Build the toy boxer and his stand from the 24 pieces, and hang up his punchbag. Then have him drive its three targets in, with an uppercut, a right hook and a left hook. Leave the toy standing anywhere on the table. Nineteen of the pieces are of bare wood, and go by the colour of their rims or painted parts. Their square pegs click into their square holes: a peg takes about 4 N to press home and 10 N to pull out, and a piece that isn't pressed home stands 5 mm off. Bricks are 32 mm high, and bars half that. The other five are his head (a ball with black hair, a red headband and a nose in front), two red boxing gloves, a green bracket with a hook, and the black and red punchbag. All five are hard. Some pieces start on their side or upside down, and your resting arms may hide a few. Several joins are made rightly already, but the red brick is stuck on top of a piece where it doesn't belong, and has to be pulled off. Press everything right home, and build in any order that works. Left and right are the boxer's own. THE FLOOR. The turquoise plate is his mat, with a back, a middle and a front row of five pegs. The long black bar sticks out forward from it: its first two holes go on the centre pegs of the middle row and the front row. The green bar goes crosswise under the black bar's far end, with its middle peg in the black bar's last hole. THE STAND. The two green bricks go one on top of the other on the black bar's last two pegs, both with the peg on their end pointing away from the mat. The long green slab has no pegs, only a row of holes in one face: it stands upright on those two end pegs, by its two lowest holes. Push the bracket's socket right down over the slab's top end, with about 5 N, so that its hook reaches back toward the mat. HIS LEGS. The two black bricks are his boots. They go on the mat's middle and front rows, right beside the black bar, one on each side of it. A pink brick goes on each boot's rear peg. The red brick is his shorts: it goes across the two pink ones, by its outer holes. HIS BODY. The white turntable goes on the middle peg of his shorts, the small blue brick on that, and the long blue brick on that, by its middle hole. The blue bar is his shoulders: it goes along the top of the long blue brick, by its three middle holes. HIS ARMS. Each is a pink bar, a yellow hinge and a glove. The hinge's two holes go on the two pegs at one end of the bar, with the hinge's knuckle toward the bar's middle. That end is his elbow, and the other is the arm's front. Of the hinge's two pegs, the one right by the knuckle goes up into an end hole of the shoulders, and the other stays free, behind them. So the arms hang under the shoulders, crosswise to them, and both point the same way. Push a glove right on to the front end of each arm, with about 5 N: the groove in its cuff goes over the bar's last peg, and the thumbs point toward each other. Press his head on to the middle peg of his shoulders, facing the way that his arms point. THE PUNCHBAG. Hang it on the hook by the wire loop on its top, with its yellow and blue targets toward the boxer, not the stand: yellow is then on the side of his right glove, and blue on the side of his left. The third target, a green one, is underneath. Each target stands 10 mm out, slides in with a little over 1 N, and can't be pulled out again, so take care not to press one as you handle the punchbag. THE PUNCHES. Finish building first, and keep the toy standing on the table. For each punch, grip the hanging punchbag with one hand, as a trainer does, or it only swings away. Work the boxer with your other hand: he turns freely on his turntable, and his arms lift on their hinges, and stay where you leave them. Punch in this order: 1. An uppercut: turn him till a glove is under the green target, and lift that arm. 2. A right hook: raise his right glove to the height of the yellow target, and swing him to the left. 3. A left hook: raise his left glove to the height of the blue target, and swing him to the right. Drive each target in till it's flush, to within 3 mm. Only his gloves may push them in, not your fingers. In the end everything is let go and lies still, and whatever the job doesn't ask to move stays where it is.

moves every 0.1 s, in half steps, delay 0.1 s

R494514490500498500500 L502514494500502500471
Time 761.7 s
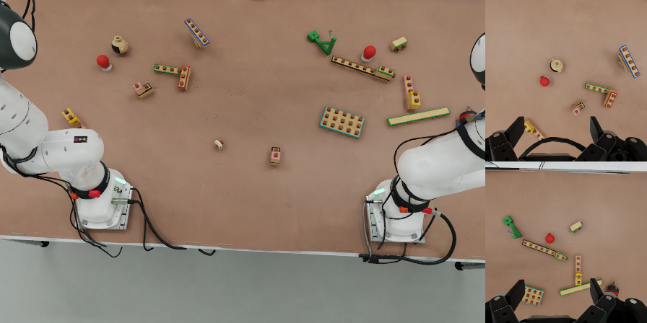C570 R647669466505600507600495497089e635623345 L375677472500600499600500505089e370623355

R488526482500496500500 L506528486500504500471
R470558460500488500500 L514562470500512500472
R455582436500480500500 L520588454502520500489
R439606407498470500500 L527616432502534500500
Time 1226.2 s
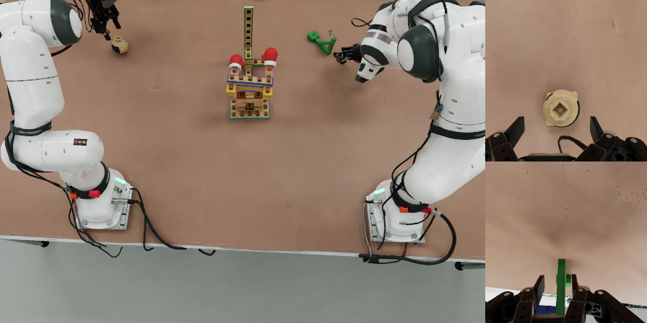C570 R599775474459568561417500444041e611639368 L363770492518593469477473407089e365662403

R498498498 L498494496
R498496498 L496496496
R498496500 L496498496
R498496500 L496500496
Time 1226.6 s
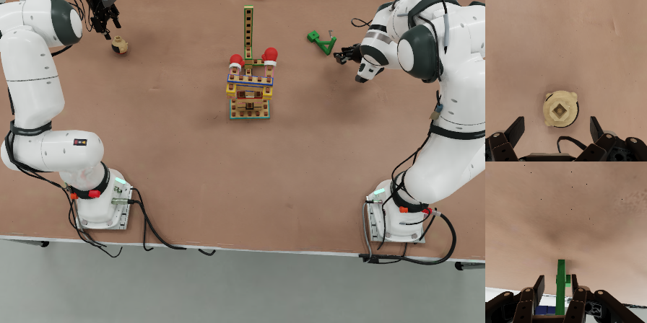C570 R599775474459568561417500444041e611639368 L363769492518593468478472407089e366662403

R498496500
R498496500
R498496500
R498496500
R498496500
R498496500
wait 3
R494502504 L500504496500502502500
R490508510 L500508494502502506500
R486518518 L502514494504504508500
R482526524 L500520494506504512500
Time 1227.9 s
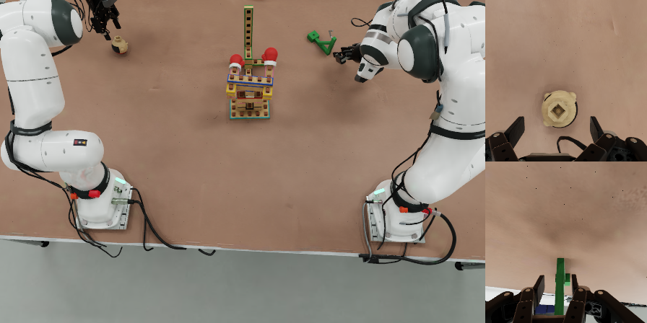C570 R598774474458568561417500444041e611639368 L364770491517593468478472407089e366662403

R480536532 L500530492506504512500
R480546536 L498538488506502512500
R482554540 L498546486504500510500
R482558542 L496552484504500506500
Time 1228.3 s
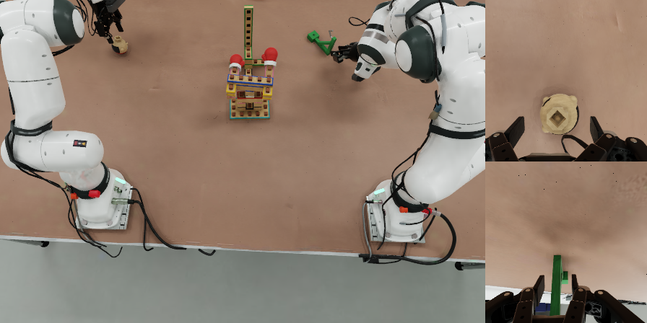C570 R595775476458567561418499443041e610640369 L365774490514594469477473407089e368660402

R484560542 L496548486
R484558540 L496544490
R488552536496500500492 L498532494
R490546530496502500492 L498524500
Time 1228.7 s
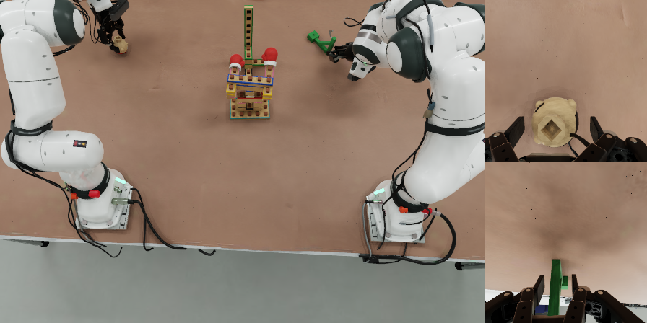C570 R593778480458567561418500443041e608644372 L365780487513594469478472406089e368660402

R494538524496502500492 L500516504
R498532520 L500512508
R500528516 L500508508
R500526514 L500508510
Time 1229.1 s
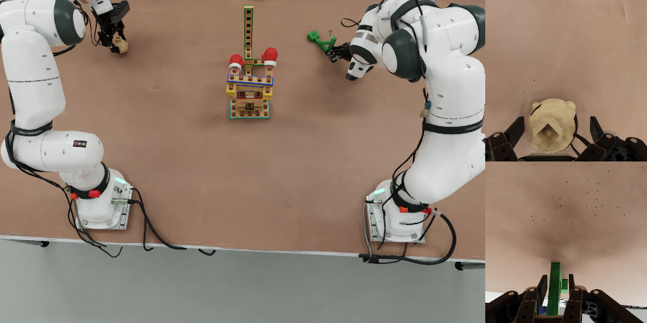C570 R591781482457567561418501442033e607646374 L365782486513594469478472406089e368660402

R500528514 L498508508
R500528514 L498508508
R502526512 L498508506
R502522510 L500506504
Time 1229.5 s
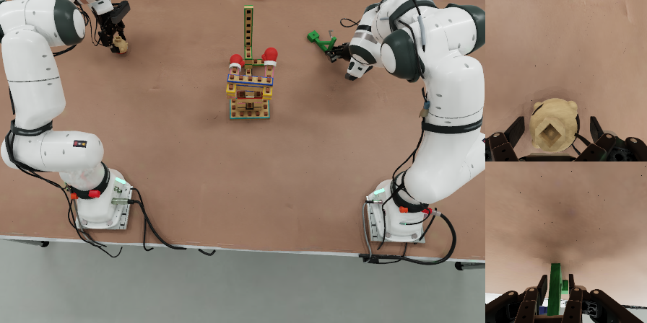C570 R591782482457567561418500443033e606647375 L365782486512595470478473406089e368660402

R504512506498502500467 L498504502500500500460
R502502502500500500467 L498502502498498500460
R502496500500500500467 L496500502498498500460
R500492498500500500483 L498500502498498500460
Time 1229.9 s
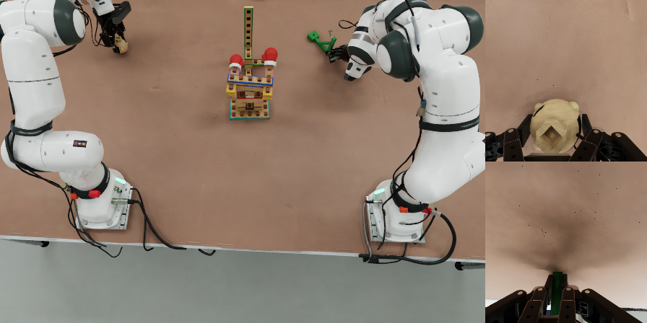C570 R592785484458568560417499444016e605650377 L365783487511595470477474406067e368660402

R500492496500500500486 L498502502500500500460
R500492496500500500486 L498500502500500500460
R500492496500500500486 L498502502500500500460
R500492496
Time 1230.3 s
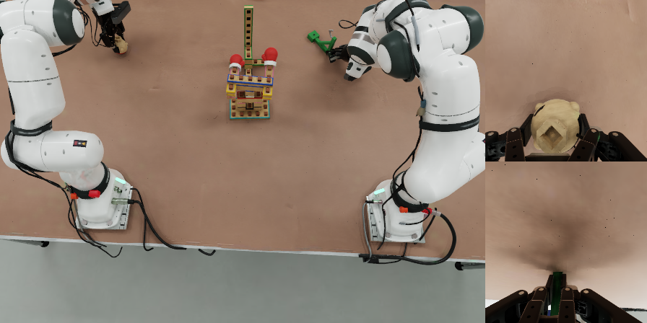C570 R592785484458568560417499444014e605650377 L365783487512595471478474406065e368660402

R498492496
R498492496
R498492496
R500494496
R500496496
R500498494
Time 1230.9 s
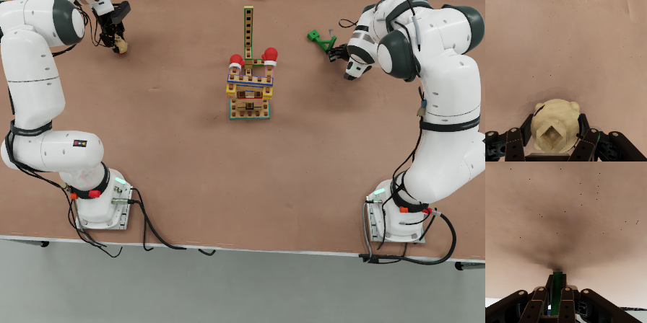C570 R591784484458568561417499444014e606650377 L365783487512595471478474406065e368660402

R500500494
R500502494
R500502494
hold
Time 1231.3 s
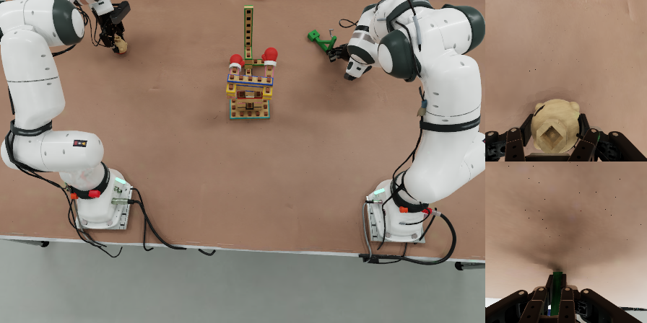C570 R592784484458568561417499444014e606649376 L365783487512595471478474406065e368660402

hold
hold
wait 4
R500494500 L502496502
R500486500 L502490500
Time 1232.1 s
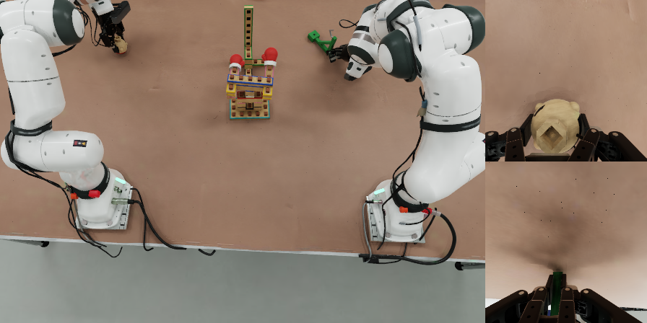C570 R592784483458568560417499444014e606649376 L365783487512595470478473406065e368660402

R500462500 L502468500
R500440500500498498490 L502448500
R506394504506492488490 L532408490498492490490
R510354508510486480490 L562374479498484482490
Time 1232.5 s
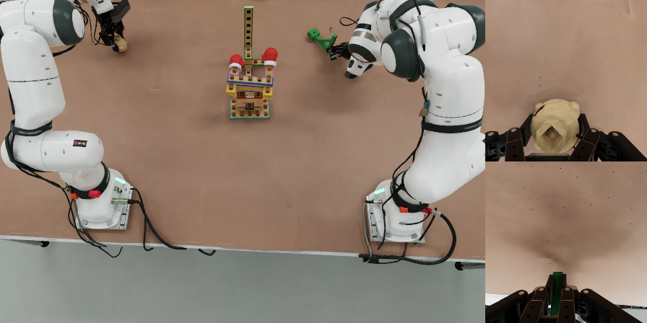C570 R591780484458568560418500443014e607646374 L365781488512595471478474406065e368660402

R514324512518478468490 L606358465498474468490
R516308514522472462490 L640356453498464456490
R520306514526464454490 L661372438493458444490
R522312514527460448490 L669390426489452438490
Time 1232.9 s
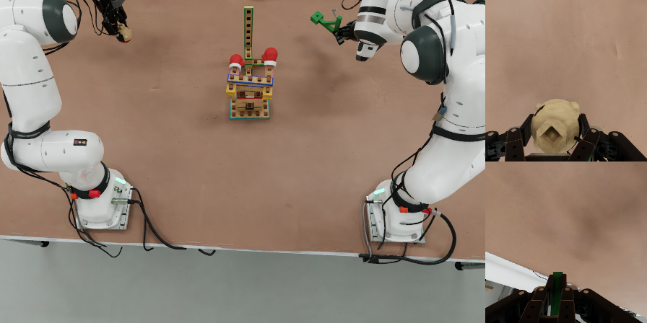C570 R593755487461569561428519433014e612636364 L378765488527592472486475404065e367653397

R524318516527456442490 L667404424483452434490
R522322518529454438490 L663412424479452434490
R508332512529452438490 L657414428475452434490
R498378506522464454490 L611432441482466452490
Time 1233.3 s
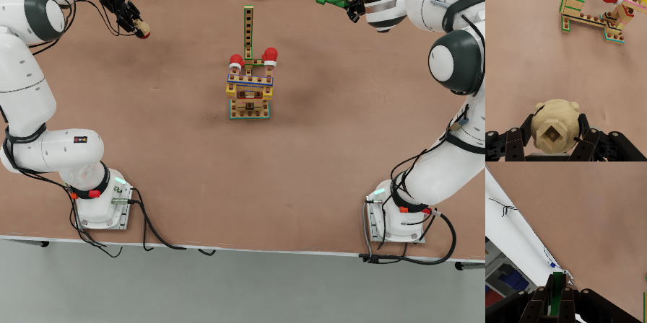C570 R596726490467571562457548423014e619627352 L403753482560576476499470404065e365646391

R490390500520466456490 L607430443480468452490
R490420498516476464490 L574442455486476466490
R474420494518474460490 L596432453480472458490
R464430490516474464490 L572442459486480468490
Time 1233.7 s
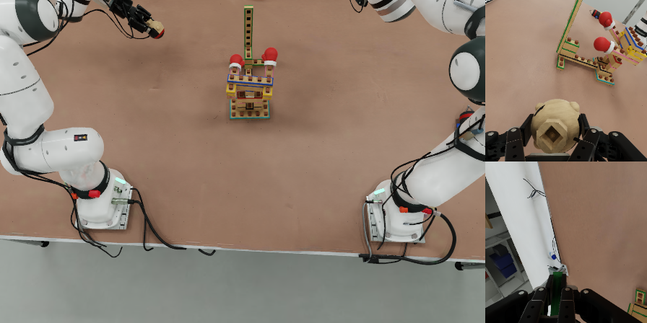C570 R595710490472572563485562423014e624623344 L417747477578559479504461408065e363644389

R446422485518470462490 L596432453480476458490
R448426485518472464490 L570444459484480468490
R430428475518468460490 L598432453478478460490
R438444477516472464490 L570442459484482470490
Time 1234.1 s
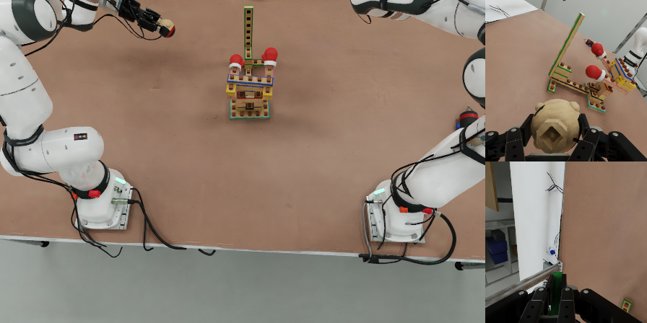C570 R588701488477573564508567426014e628621339 L428742475587545481504454412065e363644389

R408446461518462454490 L598430453478480462490
R377452447517452440490 L614424451476480460490
R353454435519444430490 L631416445474480456490
R341454434519442426490 L615428447478484466490
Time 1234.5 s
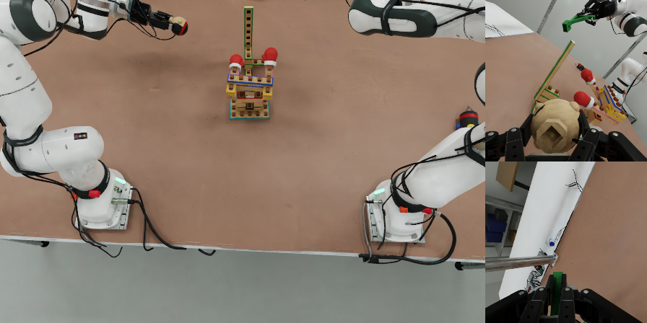C570 R573694479483573566545566440014e630620334 L445734471596524484500443418065e363644389

R339452440519444426490 L592442453482488474490
R339452446517446428490 L556456465488490484490
R335454448515448428490 L534466476490490490490
R331456450513450432490 L520474480492490494490
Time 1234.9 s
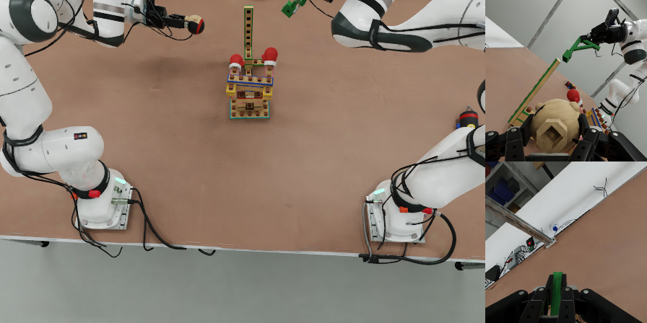C570 R549689465490573568582545464014e628620331 L459727466598509485494437422065e365643389

R326462454511452434490 L514478482494490496490
R322470460509456442490 L508482482496492498490
R320476466507462448490 L506484482496492500490
R344482482506472460490 L504486482496492500490
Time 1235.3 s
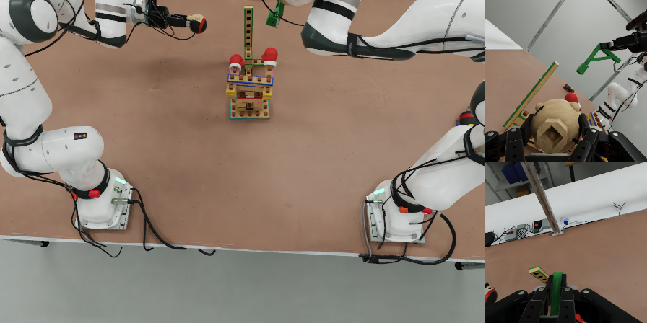C570 R527683451496572570598517488014e622620331 L461726466599507486493437423065e365643388

R368486493506480470490 L504486482496492500490
R402492509504486480490 L504486482496492500490
R426494517504490488490 L502488482498494502490
R446496521502494492490 L502494482
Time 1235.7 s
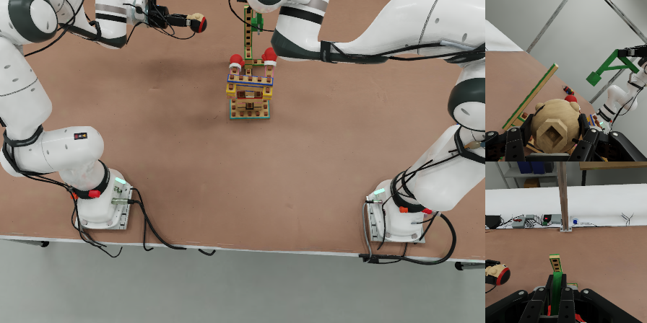C570 R511681445499571570600503498014e613623334 L461724465599506487494436424065e366642387

R458496518502496494490 L500500486
R466498516502498494490 L500506494
R468500516 L500508500
R468502516 L500508504
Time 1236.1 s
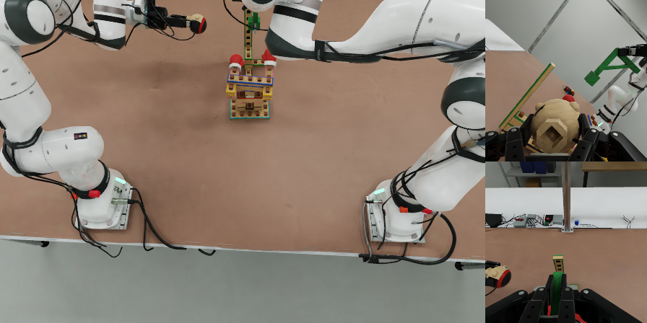C570 R509680446500571571600501499014e610624336 L461723463599508489496435424065e366639384

R470504518 L502506506
R470504518 L500504506
R472502516 L502502506
R476498514 L502502506
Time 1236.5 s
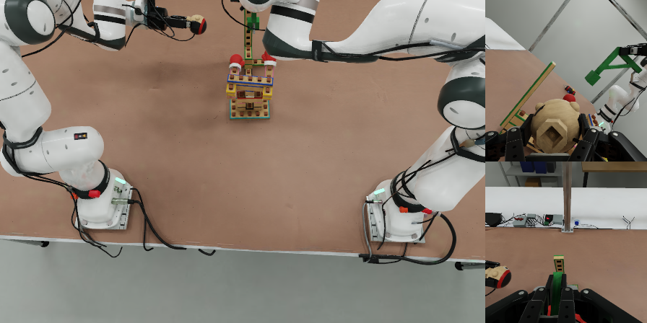C570 R508681446500571571600499500014e609624336 L461724463599508489497435424065e367639384

R486494508 L502502506
R494492504 L502500506
R502492500 L502500506
R506494496 L502500506
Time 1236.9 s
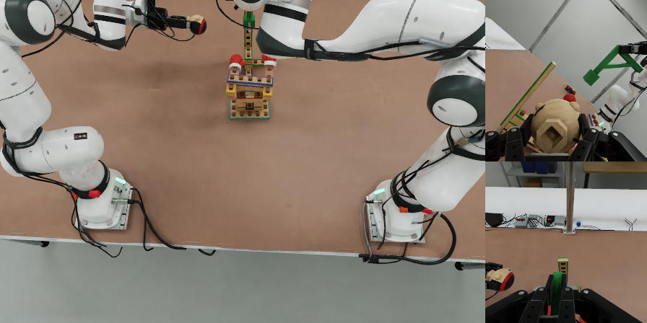C570 R504681448501570571600499500014e606626338 L461724463599508489497435424065e367639384

R506498496 L502500506
R506500494 L502500506
R506500494
R506500494
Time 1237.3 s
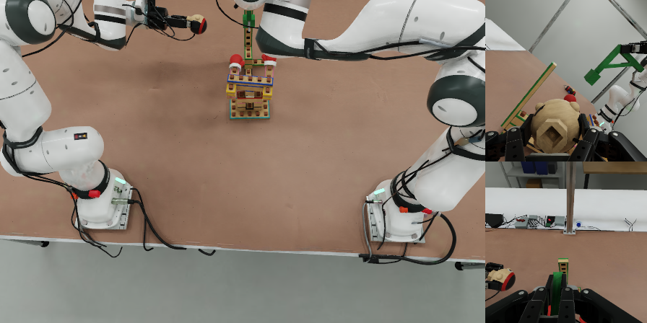C570 R504681448501570571600499500014e606626338 L462724463599508489497436424065e367640385

R506500494
R506500496
R506500496 L498498496
R506500496 L498498496
R506500496 L498498496
R506500496 L498498496
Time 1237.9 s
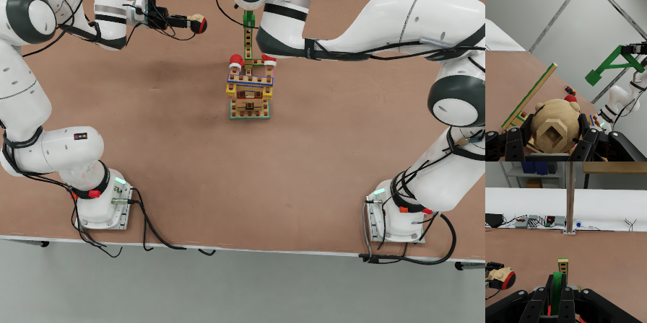C570 R504680448501570571600499500014e606626338 L462724464599508489496436424065e366640385

R504500498 L498498496
L498498496
L498498496
L498498496
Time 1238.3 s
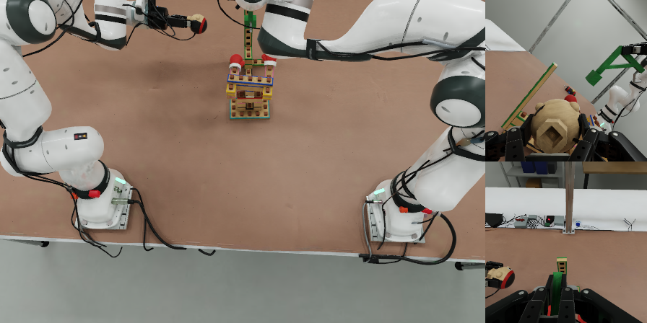C570 R505680448501570571600499500014e607625338 L462724464599508489496436424065e366640385

hold
R496504528
R497506556500498502490
R497506582
R491510600
R483512604498498504490
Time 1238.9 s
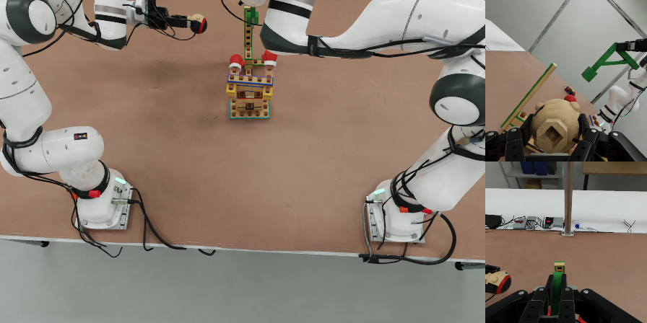C570 R507680452501570572600499500014e607626339 L462724464599507489496435424065e366640385

R475516600
R471516592496498506490
R469514584498498506490
R471510576
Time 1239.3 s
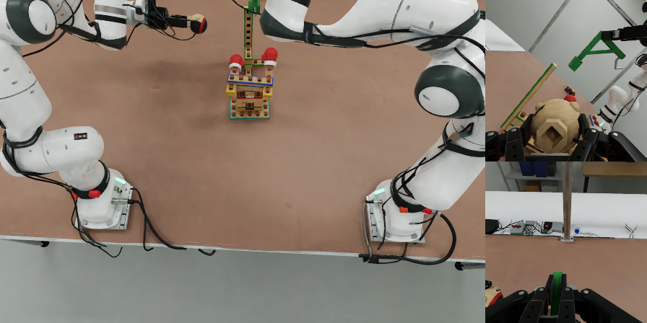C570 R508681465500570572600499501014e604629344 L462724464599507489496435424065e366640385

R471510568
R473508550
R474508536
R474506524
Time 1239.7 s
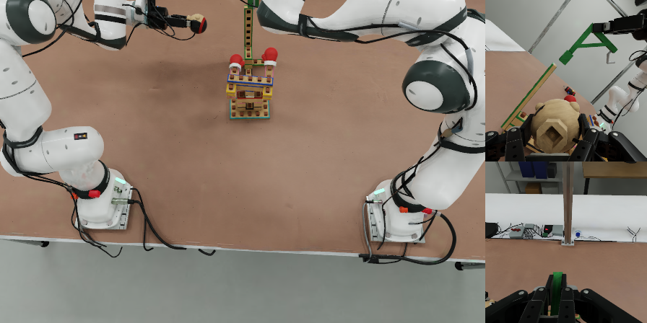C570 R508682472500569572600499501014e601631348 L461724464599507489496435424065e366640385

R476506518
R478506516
R480508516
R482506516
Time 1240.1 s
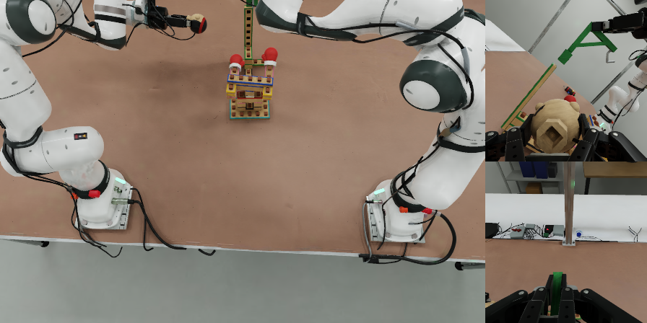C570 R507682473499570572600500501014e600632349 L461724464599507489496436424065e366640385

R486504514
R492502510
R496500504
hold
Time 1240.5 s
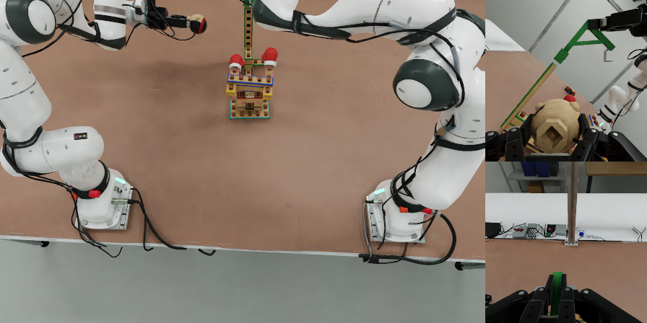C570 R504683475498570571600501501014e598634351 L461724463599507489496435424065e366640385

R504496496
R504498496
R504498496
R504500496
R504500496
R504500496
R504500496
R504500496
R504500496
R504500496
R504500496
R504500496
R504500496
R504500496
R504500496
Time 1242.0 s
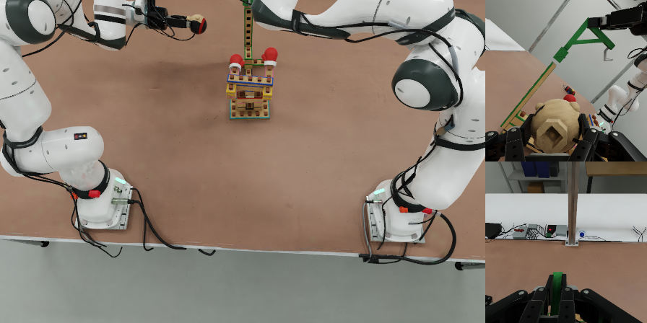C570 R504683475498570571600501501014e598634351 L461724463599508489496435424065e366640385

R504500496
hold
hold
hold
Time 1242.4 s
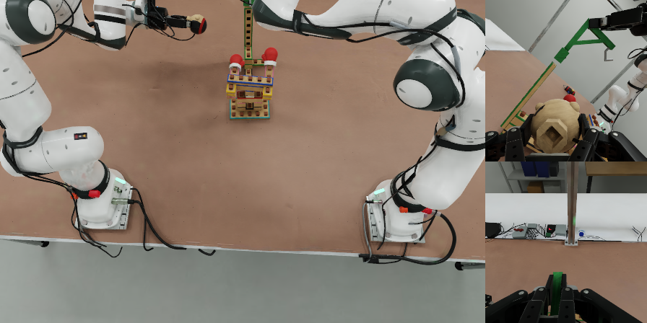C570 R505683475498570571600501501014e598634351 L461724463599508489496435424065e366640385

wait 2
R498502502
R500502502
R500506502
R500508502
R500508502
R500506504
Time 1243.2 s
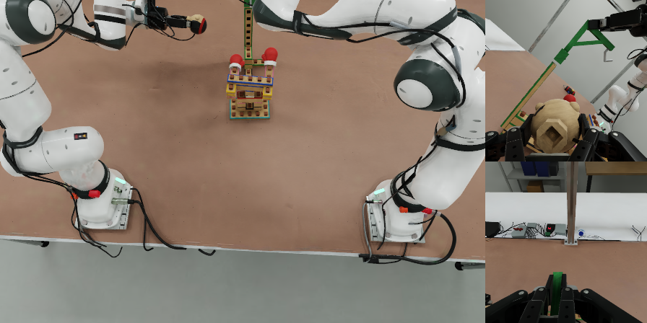C570 R505683474498570571600501501014e599634351 L461724463599508489496435424065e366640385

R500504504
R498502504
R498502504
R498502504
R498502504
hold
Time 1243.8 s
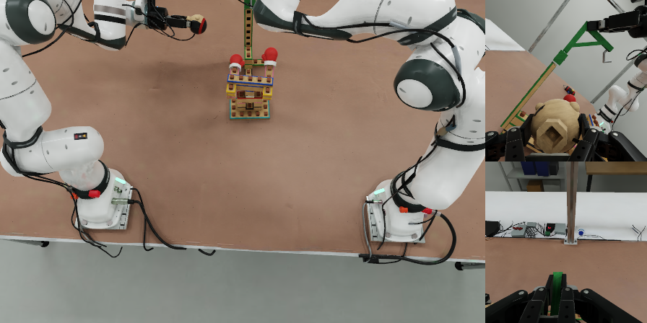C570 R505684474498571571600501502015e599634351 L461724463599508489496436424065e366640385

hold
R498502502
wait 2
R500502502
R500504502
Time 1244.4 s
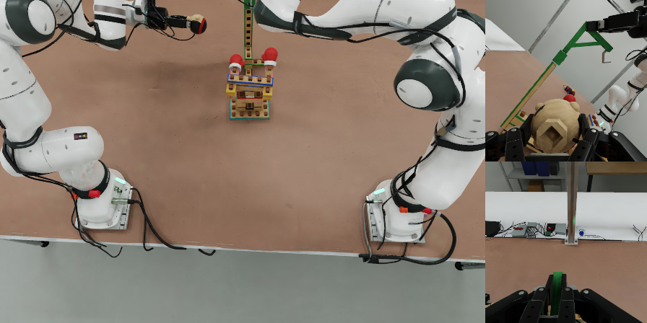C570 R505684475498570571600501502015e599634351 L461724463599508489496436424065e366640385

hold
hold
hold
R500500502
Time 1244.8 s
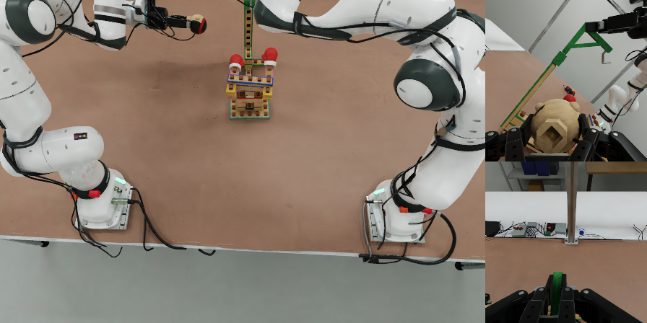C570 R505685474498571571600502501015e599634351 L461724463599508489496436424065e366640385

R500502502
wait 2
R498502502
hold
R498502502
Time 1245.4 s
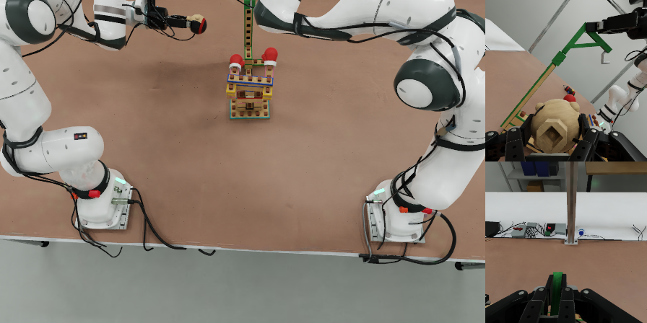C570 R505685475498570571600501501015e599634351 L461724463599508489496436424065e366640385

hold
R498504502
R498504502
R498504502
R498504502
hold
R500502500
hold
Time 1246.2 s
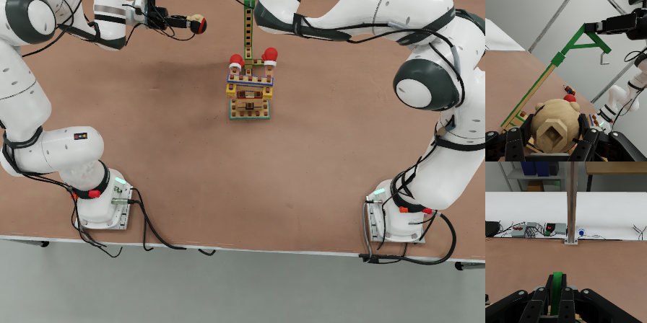C570 R505686475498570571600501501014e598634351 L461724463599508489496436424065e366640385

R500502500
hold
R500504500
R500504500
R500506500
R500506500
R502508498
R502510498
R502510500
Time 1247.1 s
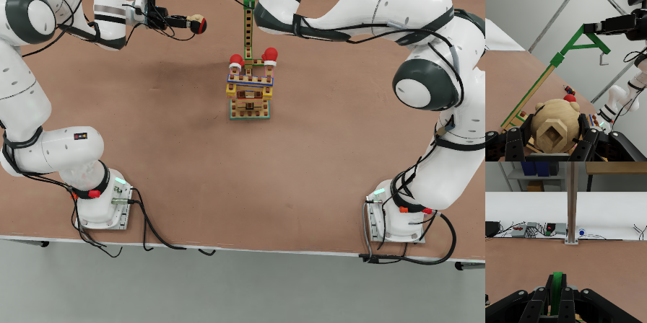C570 R505687475498570571600501501014e598634351 L461724463599508489496436424065e366640385

R502512500
R502510500
R502506500
R502504500
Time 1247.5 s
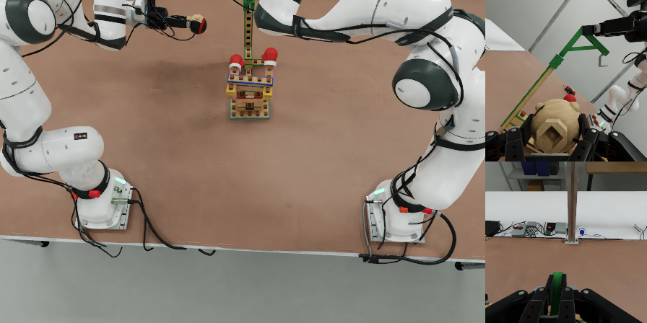C570 R505688475498570571600502502014e598634351 L461724463599508489496436424065e366640385

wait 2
R502508500
R502514500
R502518500
R500520500
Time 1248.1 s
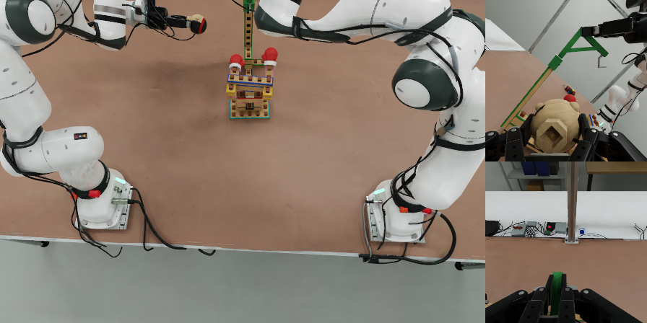C570 R505689475498570571600501501014e598634351 L461724463599508489496436424065e366640385

R500518500
R500518500
R500528500496500500490
R500538502
